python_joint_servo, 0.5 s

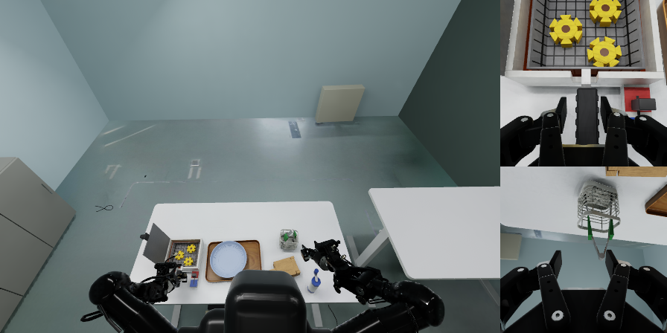R joints 106 -69 -46 121 -72 -4 -24, 401 -269 219, 73 20 -65, -27 96 -1, 61. L joints -88 58 62 -106 54 19 13, 318 383 59, 50 1 -87, 2 -100 0, 41. Camera -54 -2 1239, 69 1 -72, 0 -100 -2
right.servo_j([1.852, -1.205, -0.800, 2.118, -1.256, -0.064, -0.420])
right.gripper.move(0.061)
left.servo_j([-1.530, 1.009, 1.078, -1.859, 0.937, 0.325, 0.232])
left.gripper.move(0.041)

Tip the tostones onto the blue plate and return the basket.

right.gripper.move(0.062)
left.servo_j([-1.519, 0.993, 1.074, -1.856, 0.937, 0.337, 0.243])
left.gripper.move(0.000)
